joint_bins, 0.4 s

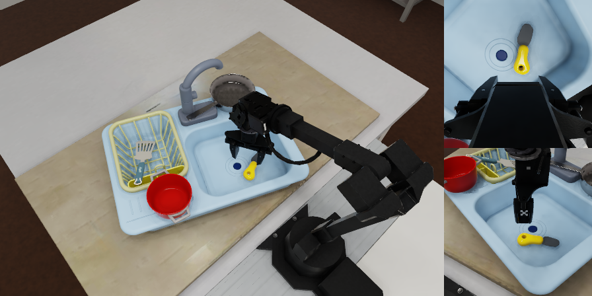R joints -3 -14 35 1 69 56, 217 -16 108, -4 2 -100, -86 -51 3, 47. Camera -57 286 736, 43 -36 -83, -64 -77 0

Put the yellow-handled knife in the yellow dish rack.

126 129 143 125 107 132 218
